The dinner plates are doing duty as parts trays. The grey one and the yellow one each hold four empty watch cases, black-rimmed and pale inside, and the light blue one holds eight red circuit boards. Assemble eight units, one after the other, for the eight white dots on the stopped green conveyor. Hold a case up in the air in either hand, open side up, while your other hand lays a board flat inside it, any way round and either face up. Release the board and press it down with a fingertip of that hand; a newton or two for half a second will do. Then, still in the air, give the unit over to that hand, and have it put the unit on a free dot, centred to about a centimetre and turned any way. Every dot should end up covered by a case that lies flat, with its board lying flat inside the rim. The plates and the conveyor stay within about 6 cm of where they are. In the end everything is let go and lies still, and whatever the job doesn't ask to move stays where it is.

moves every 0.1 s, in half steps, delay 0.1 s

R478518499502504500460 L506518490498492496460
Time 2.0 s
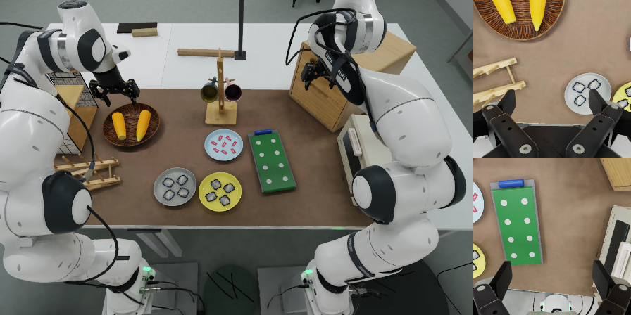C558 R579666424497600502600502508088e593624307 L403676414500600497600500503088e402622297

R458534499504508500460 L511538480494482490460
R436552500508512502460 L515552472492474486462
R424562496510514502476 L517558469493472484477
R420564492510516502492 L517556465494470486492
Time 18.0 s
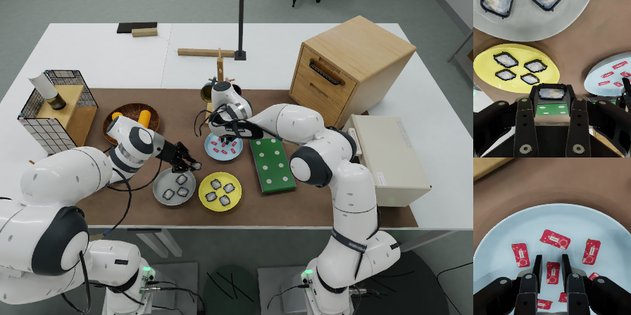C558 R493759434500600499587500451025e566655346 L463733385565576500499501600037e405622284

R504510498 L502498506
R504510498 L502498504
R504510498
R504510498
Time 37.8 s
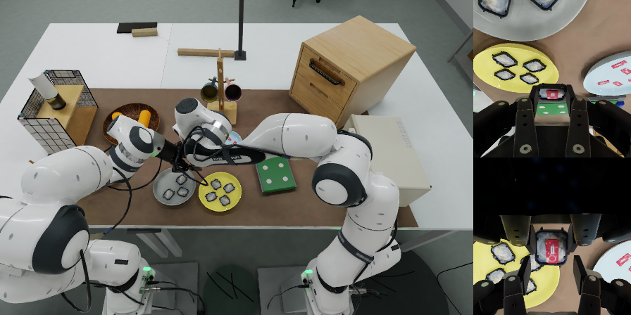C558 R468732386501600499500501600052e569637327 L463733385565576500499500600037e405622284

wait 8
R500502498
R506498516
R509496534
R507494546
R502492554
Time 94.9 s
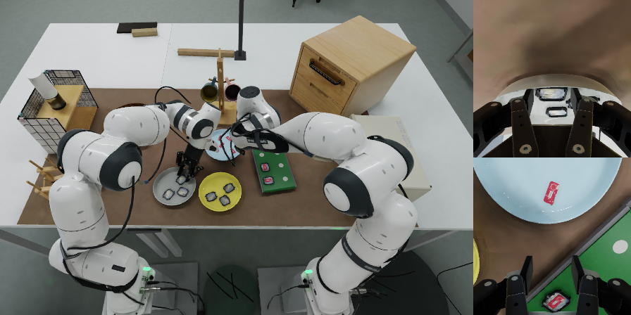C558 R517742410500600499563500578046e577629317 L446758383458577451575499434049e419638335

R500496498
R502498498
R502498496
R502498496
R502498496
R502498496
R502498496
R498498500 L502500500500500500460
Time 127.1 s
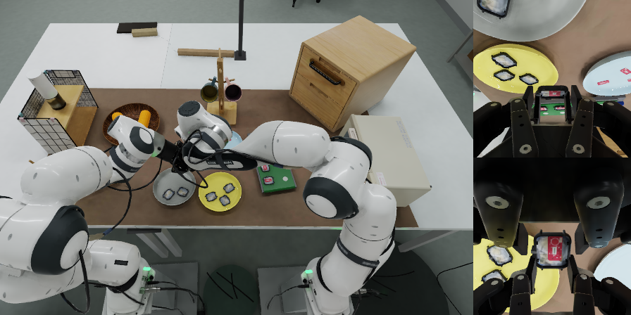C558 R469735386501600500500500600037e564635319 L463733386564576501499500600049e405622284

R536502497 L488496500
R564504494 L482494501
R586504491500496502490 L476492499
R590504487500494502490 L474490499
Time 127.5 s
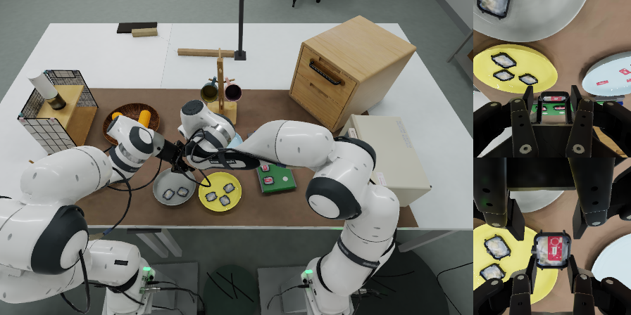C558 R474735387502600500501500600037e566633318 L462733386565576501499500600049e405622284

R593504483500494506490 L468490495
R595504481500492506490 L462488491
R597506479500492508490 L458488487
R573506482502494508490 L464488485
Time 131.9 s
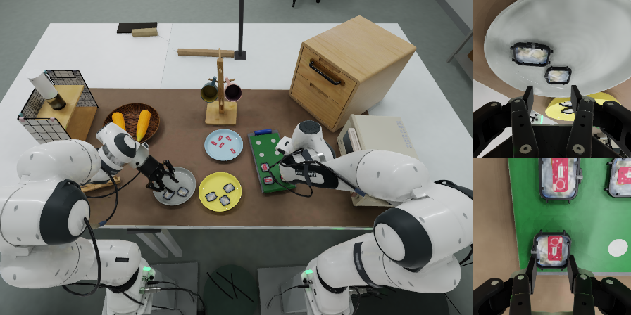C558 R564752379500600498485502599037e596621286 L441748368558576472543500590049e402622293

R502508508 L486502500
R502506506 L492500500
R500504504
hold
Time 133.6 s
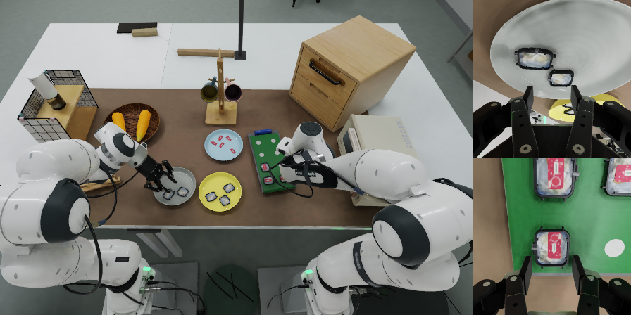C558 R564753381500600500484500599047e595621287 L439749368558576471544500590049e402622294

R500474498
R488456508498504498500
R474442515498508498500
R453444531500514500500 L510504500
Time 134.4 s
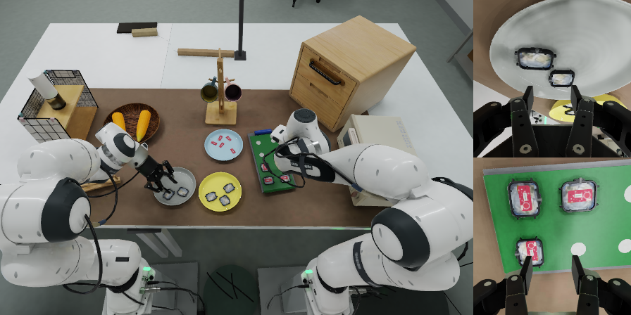C558 R554742389499600502494497600047e594621289 L440749367557576470546501589049e402622294

R414504561494524498500 L542518509
R437508546494518498500 L534516511
R436510548494518498500 L530516511
R432510550494518498500 L526518511504494500500
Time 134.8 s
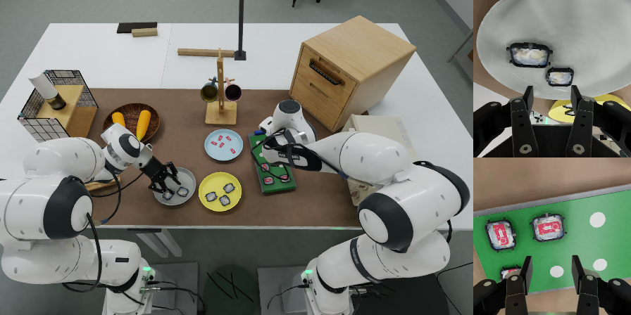C558 R544742397499600502503498600047e589622298 L444751367557576469546501589049e403622296

R422508556496520496500 L524518511504494500500
R439508542496516496500 L522516511504494500500
R437512546496516496500 L520514509
R438514552496518494500 L518510509
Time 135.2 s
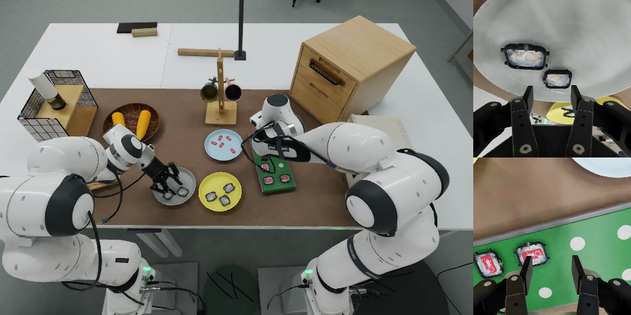C558 R535742403498600501511499599047e586624305 L445752367557576469546502589049e403622298

R430514560498520494500 L516508508
R445512546498516494500 L516506508
R440516548498516494500 L516506508
R438518552498518494500 L512506506
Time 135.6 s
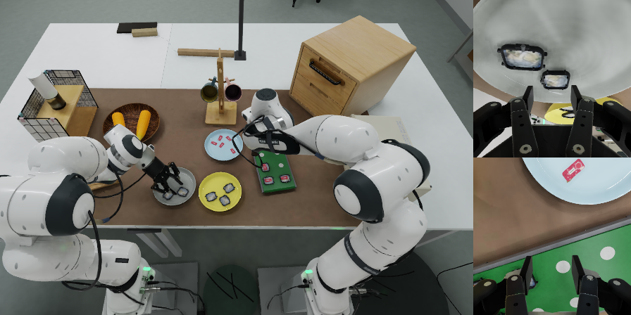C558 R526742410497600501519500598047e582627314 L445752368558576470545501589049e403622298

R428516560498520494500 L506506500
R445516546498516494500 L502504498
R440520550498516494500 L498502496
R438522554498518492500 L498502496
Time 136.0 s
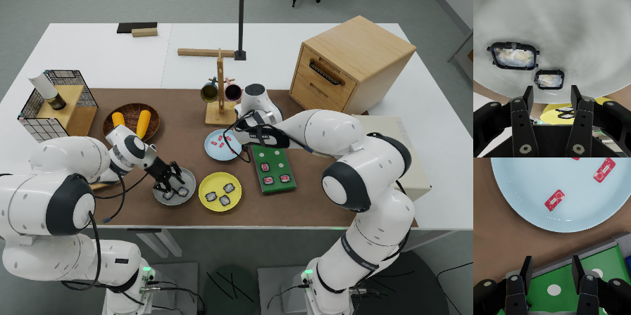C558 R517744417497600501527500596047e577631321 L447753369558576472544500590049e404622298

R432520558498518492500 L498500496
R444518548498514494500
R449520544498514494500 L498504498
R459520539498514494500 L498508500
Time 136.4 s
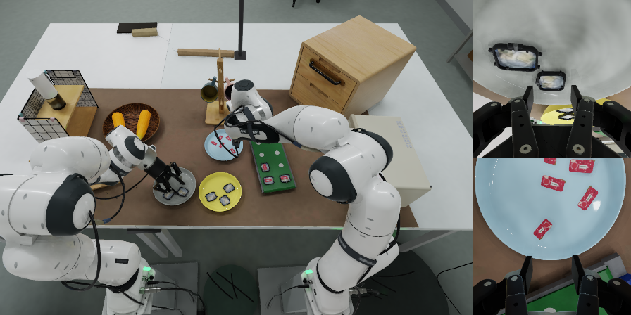C558 R509745423497600500534501594047e573636328 L447754368558576472544500590049e404622298

R463518537498512492500 L500510500
R465518533500510492500 L500512500
R477514523500508492500 L500510500
R481514519500506492500 L502510500
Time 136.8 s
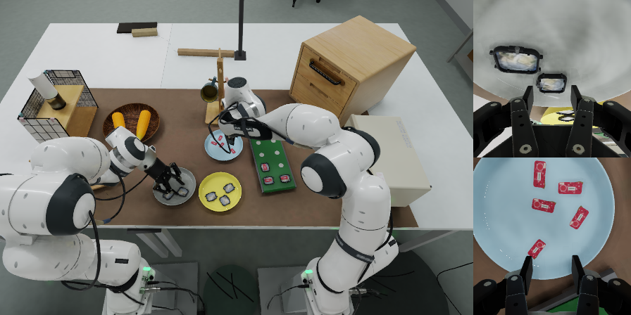C558 R503747428497600499539502592047e569641333 L447755368558577472543500590049e404622299

R486514516500506492500 L502510500
R488514516500506494500 L502512502
R488514516500506494500 L502512502
R492512512500504492500 L500510502
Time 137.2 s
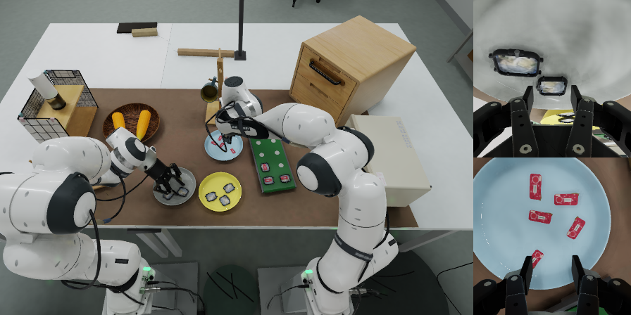C558 R501748430497600499541502591047e568643335 L447756368558577472543500590049e404622299

R492514512500504492500 L500512502
R490516512500502492500 L502512502
R494516510500502492500 L502510502
R498514508502502492500 L502508500
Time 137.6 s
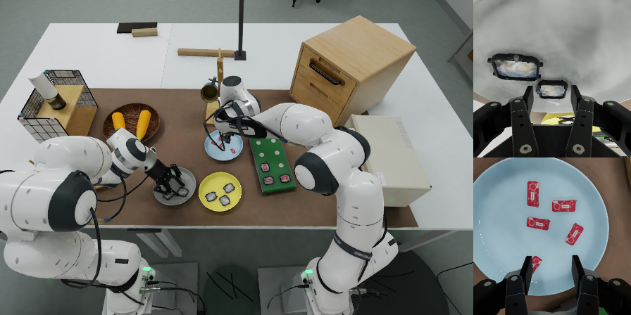C558 R499748431497600499542502591047e567645337 L446757368558577472543500590049e404622300

R500512506502502492500 L502506500
R502508504502502492500
R502506502502502494500
R502506502502502494500
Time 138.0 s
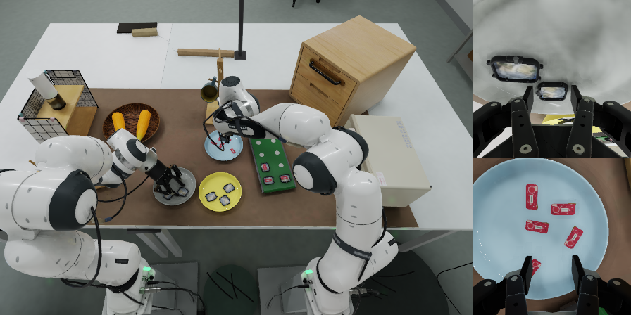C558 R498749431497600499542502591047e566646337 L447757368558577472543500590049e404622301

R502508502500502494500
R502506502
R502504502
hold
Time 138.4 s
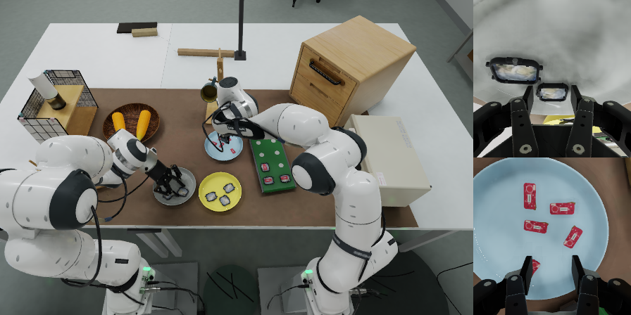C558 R499750432500600500543500590047e565647338 L447758368558577472544500590049e404622301

hold
hold
hold
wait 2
R478498497500500500478 L500498504500500500460
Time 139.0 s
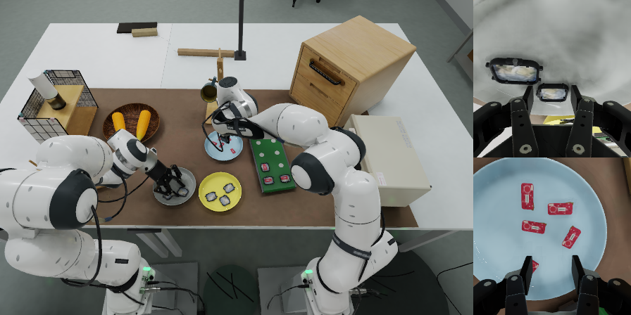C558 R499750432500600500543500590047e565647338 L447758368558577472544500590049e404622302

R456498499500500500478 L500498504500500500460
R428500498500500500479 L500498502500500500460
R408506501 L500500500498500500463
R424508504 L500500500498500500463
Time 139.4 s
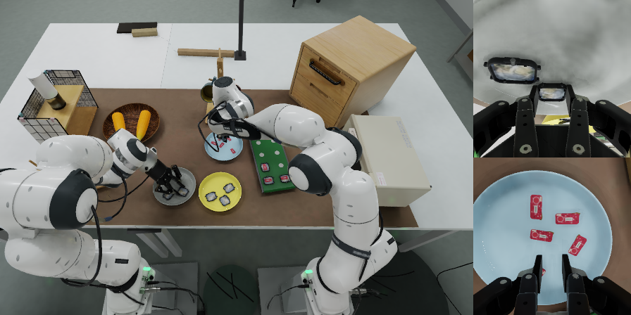C558 R493749431501600500543500590025e563649338 L447758368558577472544500590037e404622302

R444522504 L500494500498500500463
R462534505 L500486500
R482538505 L500476500
R492538502 L500468498
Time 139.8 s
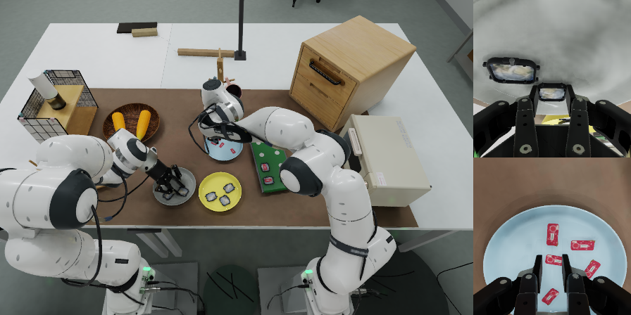C558 R485752430501600500542500591025e558653340 L447757369558577472544499590037e404622301

R494526504 L500452496498494500490
R492514506 L502438496498488502490
R492504508 L508424502498478502490
R490502508504500506500 L512416506498472500490
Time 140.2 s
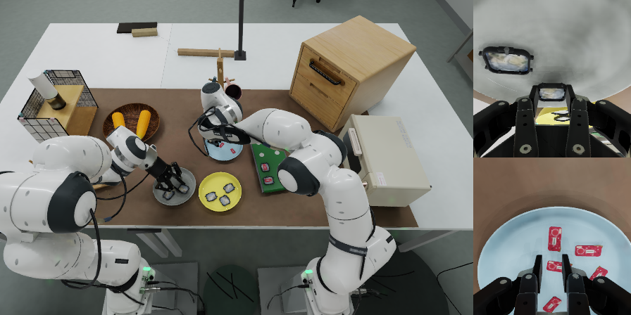C558 R485756430502600498543501590025e557655341 L448753370559577474541499591037e404622299

R492500508504500506500 L522416513498468500490
R492502508 L530422515498466500490
R494504504 L535432517496466500490
R498504500 L539442523498466500490
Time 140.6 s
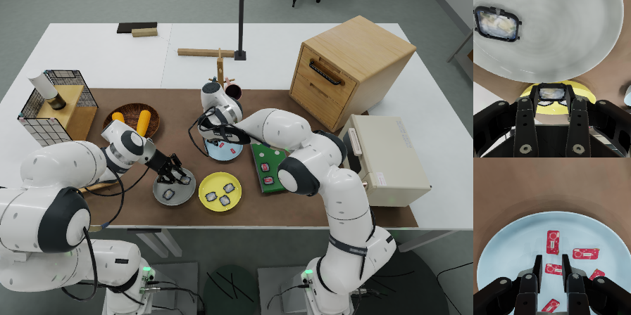C558 R484756431501600500543500590025e557655341 L451743375562577483527499596037e404621290

R500504498 L527462517498474500490
R502508496 L525470521498476502490
R502510496 L523476523498476502490
R502510496 L525478527500476502490
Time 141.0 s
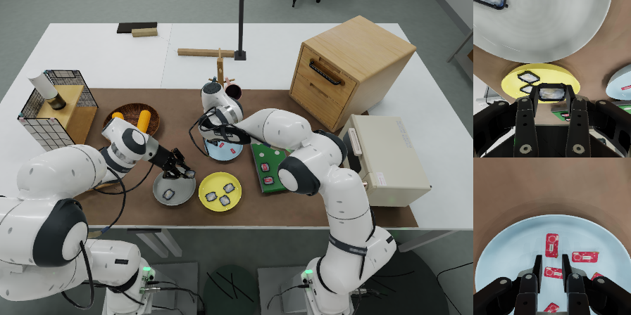C558 R484757431500600500543500590025e558655341 L457737379564576491514500599037e404622285

R500510496 L523478525500478502490
R500510496 L521480521500482502490
R500508498 L515482516500484500490
R502508498 L514484514500486500490
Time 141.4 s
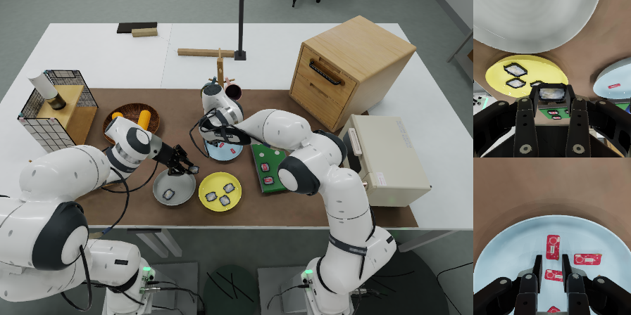C558 R484758431499600500543500590025e558656342 L460735383564576496507500600037e405622285

R502506498 L512486514500488500490
R502506498 L512488514500488502490
R502506498 L512488514500490502490
R502506498 L510490510500492502490
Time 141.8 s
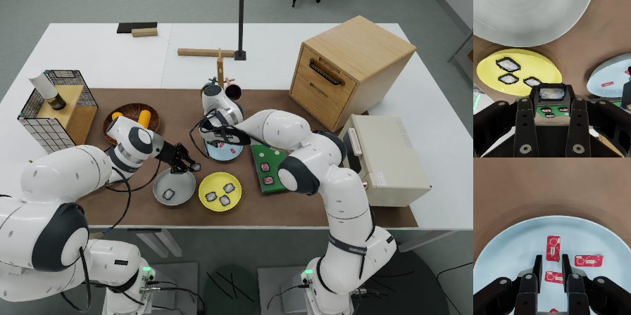C558 R484759431499600500543501590025e557656342 L462734385565576499502500600037e405622285

R502506498 L506492506498494500490
R502506498 L502494504
R502506498 L500496504
R502506498 L500496504
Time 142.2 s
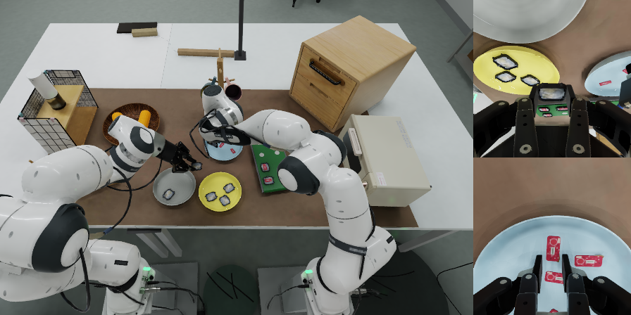C558 R484759431499600500543500590025e557656342 L463734385564577499501500600037e405622285

R502506498 L500496504
R502506498 L500496502
R502506498
R502506498
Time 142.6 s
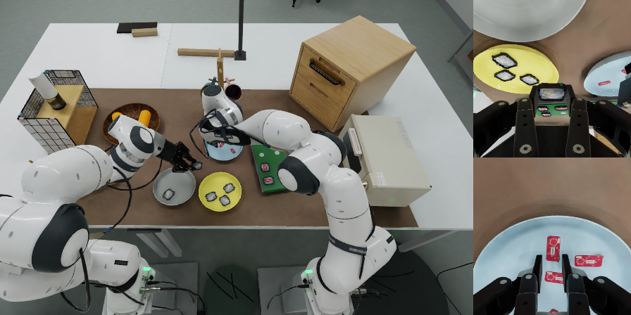C558 R484759431500600500543500590025e557656342 L463733386564576500500500600037e405622285

R502506498
R502506498
R502506498
R502506498
R502506498500500498476
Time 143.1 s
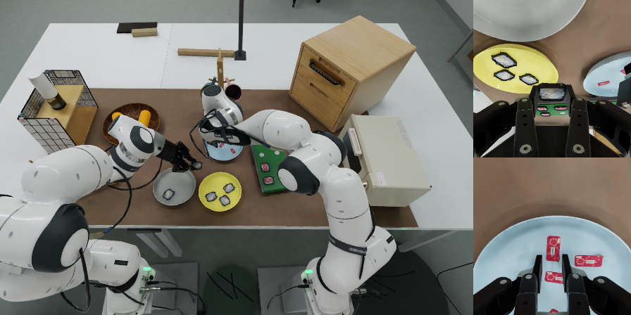C558 R484759431500600500543500590025e557656342 L463733386564576500499501600037e405622285

R502504498500500498476
R502506498500500498477
R500506494498500500488
R500506494498500500488
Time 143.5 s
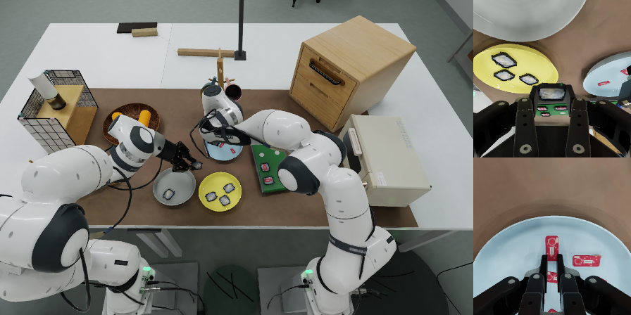C558 R484759431500600501543500590013e558655341 L463733386564576500499500600037e405622285

R500506494498500500488
R500506494
R500506494
R500506494
R500506494
R500506494
R500506494
R500488494
R500472494
R500436486498490500490
R499402478498484500490
R499366454498474498490
R502344436498468498490
R505346410498466498490
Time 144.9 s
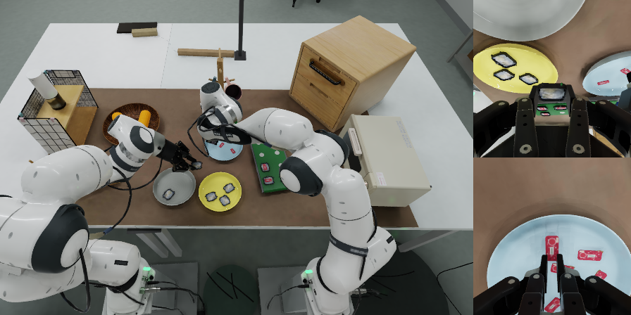C558 R482751428500600500537500593013e559652339 L463733386564576500499500600037e405622285

R507360390498464498490
R510390384498466498490
R510414386500470498490
R511430392500472498490
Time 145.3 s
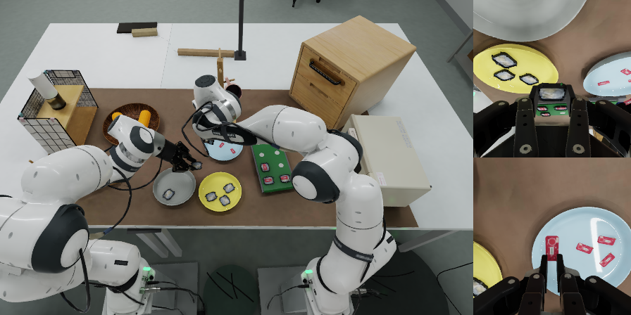C558 R479733413500600500520500598013e563641329 L463733386564576500499501600037e405622285

R505444396500474498490
R499450398500474500490
R493454402500474500490
R485464409500476502490
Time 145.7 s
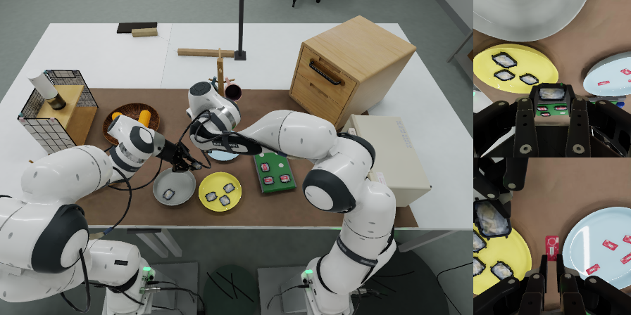C558 R477729400501600500510500599013e566636322 L463733386564576500499500600037e405622284

R480472423500480504490
R482476443500484504490
R479484463500490504490
R477486477500494504490
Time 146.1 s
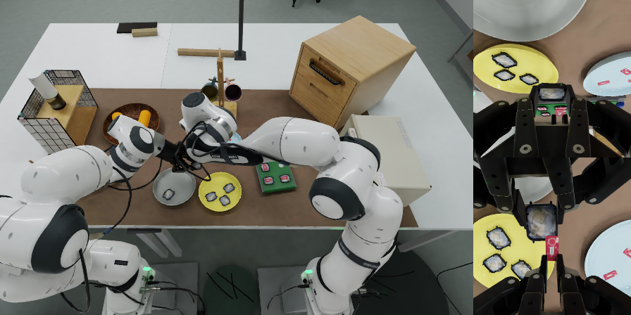C558 R474729388502600499502501600013e566633318 L463733386564576500499500600037e405622284

R480484489502496506490
R484480496502496506490
R488478502
R492476504
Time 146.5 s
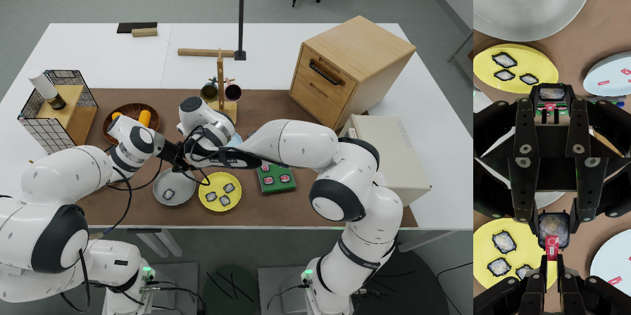C558 R472730386502600500500500600013e566633317 L463733386564576500499500600037e405622284

R492476504
R494476504
R494476502
R490486502
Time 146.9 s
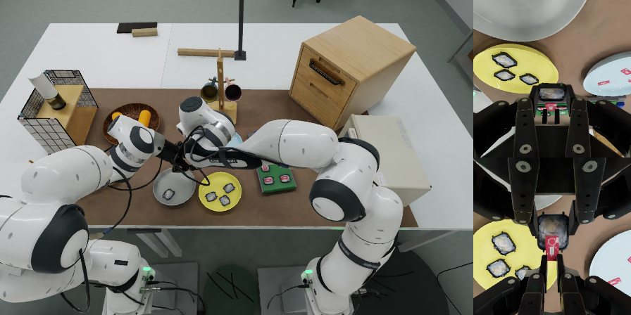C558 R472730386501600500500500600013e566633317 L463733386564576500499500600037e405622284

R488496500
R486508500
R484516500
R484522502
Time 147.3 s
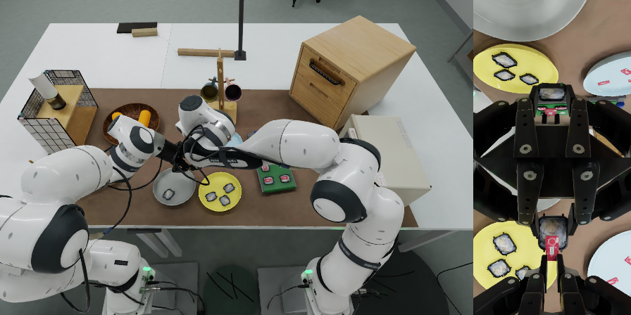C558 R471728386500600501499499600013e566632316 L463733386564576500499500600037e405622284

R486526504
R488528504
R490524506
R492518504
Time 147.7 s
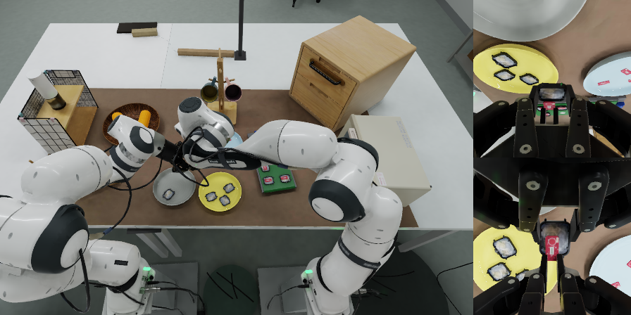C558 R470730385500600500499500600013e566633317 L463733386564576500499500600037e405622284

R494512504
R494510504
R494510504
R494510504
R494508504
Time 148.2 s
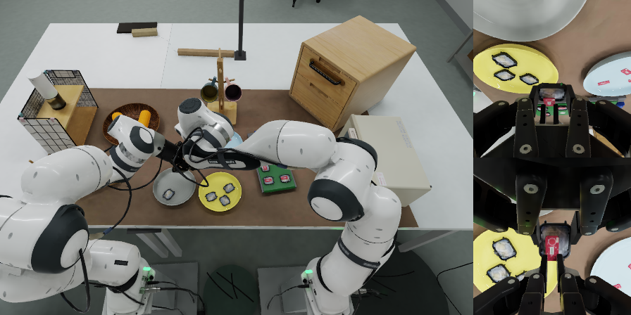C558 R469731385500600500499500600013e565633318 L463733386564576500499500600037e405622284

R496506506
R496502506
R498500506
R500498504
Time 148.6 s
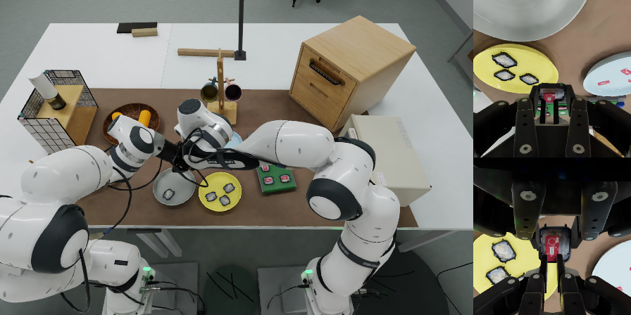C558 R469732386499600500499500600013e565634318 L463733386564576500499500600037e405622284

hold
hold
hold
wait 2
R504500500500502498540
